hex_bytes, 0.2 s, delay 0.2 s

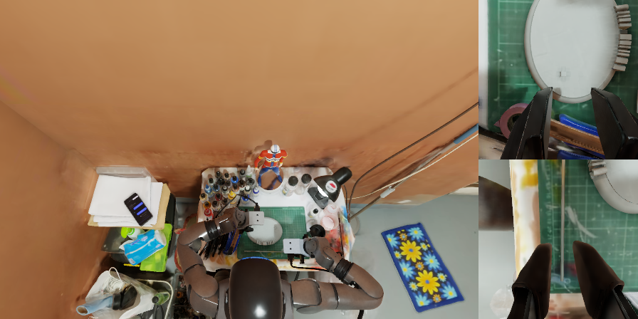R 207 1039 101, -36 93 -3, 2 3 100, 18. L 45 1035 199, 45 89 -3, 1 -3 -100, 30. Camera 1110, 0 90 43, 100 1 0

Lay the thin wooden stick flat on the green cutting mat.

80480280A7FD80D7F7C668037FF8057F98077FFA08
